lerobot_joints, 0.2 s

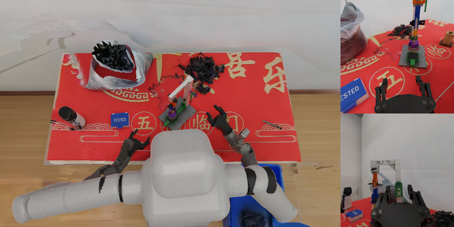R joints -30 34 -12 -98 45 -55 38, 319 -167 250, 64 57 52, 67 -75 1, 44. L joints 47 80 29 -125 -30 -31 24, 255 176 111, 79 -54 -29, -56 -83 1, 69. Camera 0 44 1200, 32 -1 -95, -5 -100 0
{"right_j1.pos": -29.5, "right_j2.pos": 33.5, "right_j3.pos": -12.2, "right_j4.pos": -97.9, "right_j5.pos": 45.3, "right_j6.pos": -54.8, "right_j7.pos": 37.7, "right_grip.pos": 60, "left_j1.pos": 47.2, "left_j2.pos": 79.7, "left_j3.pos": 29.3, "left_j4.pos": -125.3, "left_j5.pos": -30.3, "left_j6.pos": -31.2, "left_j7.pos": 24.3, "left_grip.pos": 96}

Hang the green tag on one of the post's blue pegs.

{"done": true}
